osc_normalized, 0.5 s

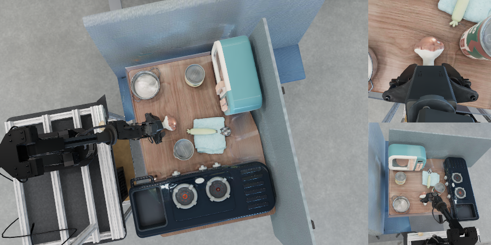R 265 23 56, 30 5 -95, 21 -98 1, 40. Camera 344 -18 964, 1 5 -100, 99 -16 0

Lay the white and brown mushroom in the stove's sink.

[0.044, 0.015, -0.178, -0.004, -0.012, 0.006, -0.59]
